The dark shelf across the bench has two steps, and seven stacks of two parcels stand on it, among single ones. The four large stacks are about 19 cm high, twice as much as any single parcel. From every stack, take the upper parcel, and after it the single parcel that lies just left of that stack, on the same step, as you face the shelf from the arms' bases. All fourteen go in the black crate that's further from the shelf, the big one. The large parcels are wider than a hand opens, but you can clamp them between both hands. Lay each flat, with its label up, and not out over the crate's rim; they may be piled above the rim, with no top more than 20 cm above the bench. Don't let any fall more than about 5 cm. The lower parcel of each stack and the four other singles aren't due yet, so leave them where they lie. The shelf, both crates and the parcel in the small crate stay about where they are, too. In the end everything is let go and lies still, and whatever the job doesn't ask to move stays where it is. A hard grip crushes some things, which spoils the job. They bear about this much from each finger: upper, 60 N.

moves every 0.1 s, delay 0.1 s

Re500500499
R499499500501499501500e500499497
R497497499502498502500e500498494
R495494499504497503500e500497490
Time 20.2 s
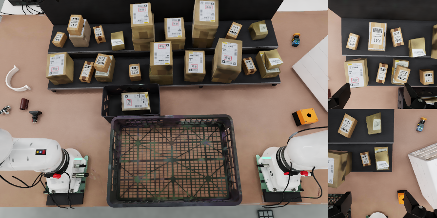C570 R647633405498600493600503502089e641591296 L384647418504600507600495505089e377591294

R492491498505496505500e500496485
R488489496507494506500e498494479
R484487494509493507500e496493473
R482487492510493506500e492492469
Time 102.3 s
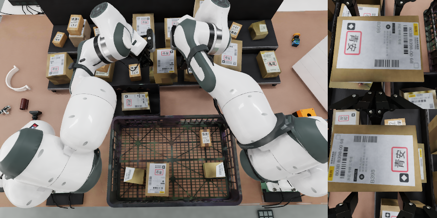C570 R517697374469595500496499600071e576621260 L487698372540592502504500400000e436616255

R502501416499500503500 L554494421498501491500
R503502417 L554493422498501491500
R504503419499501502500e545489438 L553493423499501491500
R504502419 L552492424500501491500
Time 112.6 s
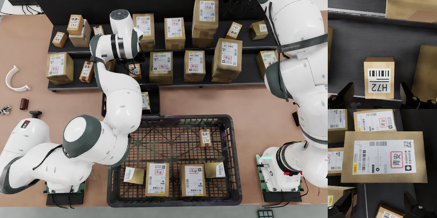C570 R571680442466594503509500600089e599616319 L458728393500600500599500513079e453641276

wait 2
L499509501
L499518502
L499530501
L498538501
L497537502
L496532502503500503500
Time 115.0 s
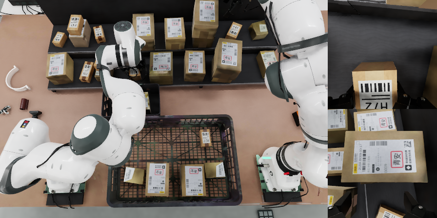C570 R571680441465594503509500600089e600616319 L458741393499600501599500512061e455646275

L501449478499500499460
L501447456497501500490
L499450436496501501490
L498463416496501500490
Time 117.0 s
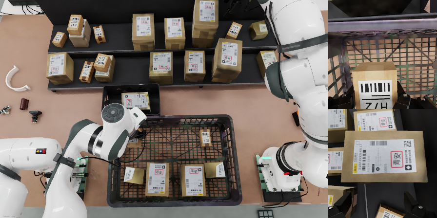C570 R572680441466594503509500600089e599616319 L463735297504600500600496499061e400649196

L492543505500497504490
L494527503500498504490
L495517502500499504490
L495511501499500504490
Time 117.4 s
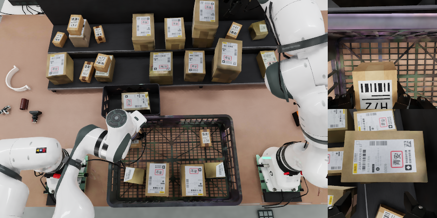C570 R572680441466594503509500600089e599616319 L462744298503600501600497501061e402652196

L496509500499500504490
L496509500499500504490
L496509500499500504490
L496509500499500503490
L498506500
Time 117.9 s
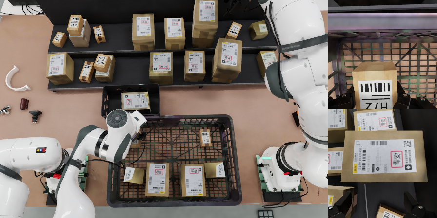C570 R572680441466594503509500600089e599616319 L461745298501600501600499501061e403652196

L501503499
L502501498
L502500498
hold
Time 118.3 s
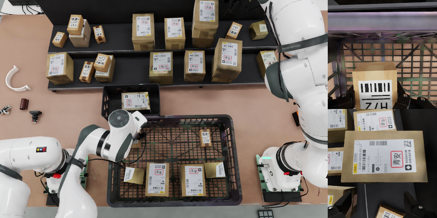C570 R572680441466594503509500600089e599616319 L462746298500600500600500501061e404653196

hold
hold
hold
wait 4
L501506501
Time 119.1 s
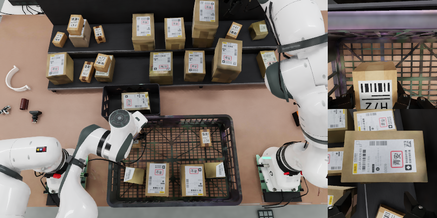C570 R572680441466594503509500600089e599616319 L462746298500600500600500501061e405653196

L504512502500502500490
L505517502
L506521503500503500490
L506519505
L505516505
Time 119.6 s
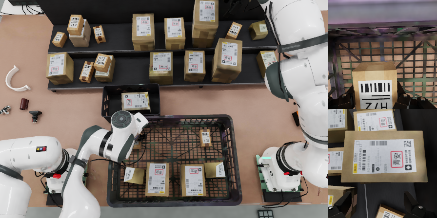C570 R572680441466594503509500600089e599616319 L462752298499600499600501498061e406654197

L505510505501500499523
L505505503501500498523
L505502502501500498523
L505501502501500498517
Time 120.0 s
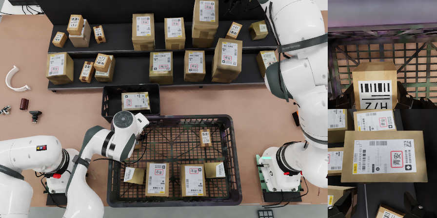C570 R572680441466594503509500600089e599616319 L462754298499600499600501498079e408656197

L505502502
L505502501
L504502501
L502501500
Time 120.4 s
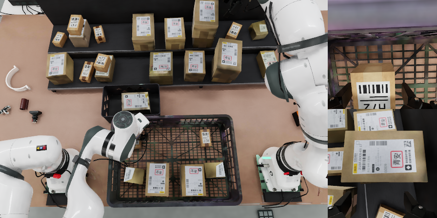C570 R572680441466594503509500600089e599616319 L462754299500600500600500498084e408656197

hold
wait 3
L498491496
L495482494
L495461495500500500460
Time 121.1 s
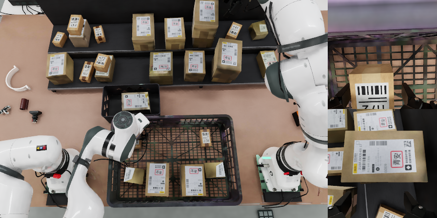C570 R572680441466594503509500600089e599616319 L463753299501600500600499498084e408655197

L493443495500501501460
L496430509502502502460
L500425522503503502460
L508434541506505502460
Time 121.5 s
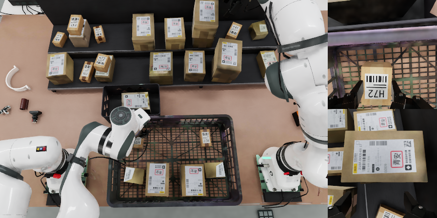C570 R572680441466594503509500600089e599616319 L466735303502600504600498495043e408652198

L517443554507508502460
L524456565509509502469
L528464573511510503485
L531468575512510502500
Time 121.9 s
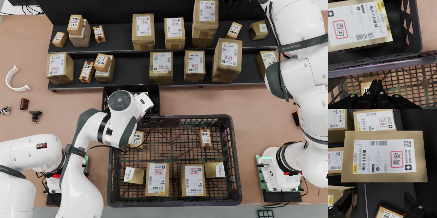C570 R572680441466594503509500600089e599616319 L473721320506599514599496486000e417649204

L533469574512511502500
L535470572512511502500
L537472570512511501500
L538472570512511499500
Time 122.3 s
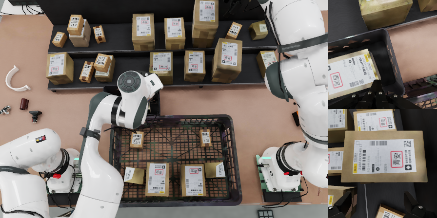C570 R572680441466594503509500600089e599616319 L483712344508596526597499474000e432649215

L539472570511512498500
L539471570510512496500
L540470571510512495500
L540470572510512494500
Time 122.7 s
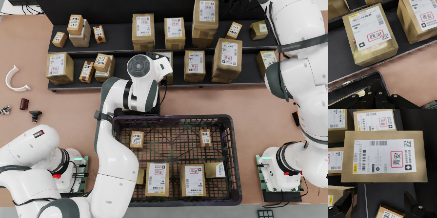C570 R572680441466594503509500600089e599616319 L494705366513592538593502463000e443649228

L541469572510512493500
L541468572510512493500
L542467572510512492500
L542466572510513492500
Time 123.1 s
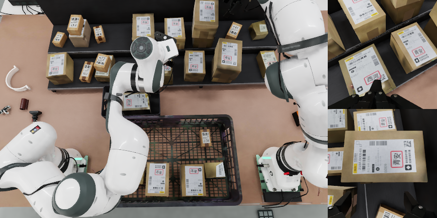C570 R572680441466594503509500600089e599616319 L504697388523586546588502452000e450648245

L542465572510513491500
L543464572509513491500
L543463572509512491500
L544461572510512490500
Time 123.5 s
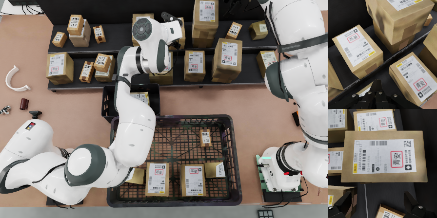C570 R572680441466594503509500600089e599616319 L514691410535579551581502441000e454647263

L544459573510513489500
L543460570510512490500
L541460568509512490500
L536464557508510491500
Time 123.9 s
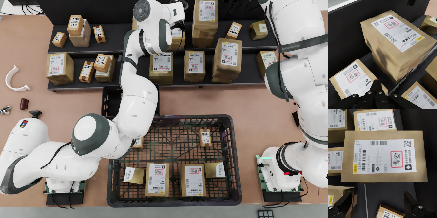C570 R572680441466594503509500600089e599616319 L524684432548570553574501432000e454648284

L531468547507509492500
L523479530505506494500
L518489516505504496500
L514492506504502497500
